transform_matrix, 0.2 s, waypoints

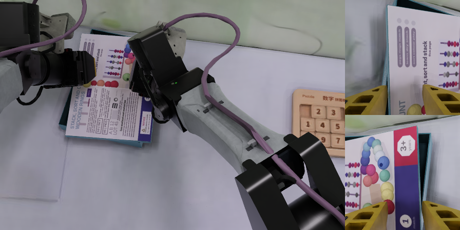R 422 81 54, 52 29 -80, 4 -95 -32, 34. L 418 223 55, 45 -30 -84, 3 -94 35, 35. Camera 56 -2 817, 35 4 -94, 11 -99 0
right matrix: 0.855 0.039 0.517 0.422 -0.134 -0.947 0.293 0.081 0.501 -0.320 -0.804 0.054; gripper: 0.034
left matrix: 0.893 0.027 0.450 0.418 0.179 -0.937 -0.299 0.223 0.414 0.348 -0.841 0.055; gripper: 0.035

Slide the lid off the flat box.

right matrix: 0.858 0.082 0.507 0.418 -0.127 -0.923 0.364 0.101 0.498 -0.377 -0.781 0.065
left matrix: 0.902 -0.012 0.432 0.416 0.161 -0.918 -0.362 0.207 0.401 0.396 -0.826 0.060; gripper: 0.034
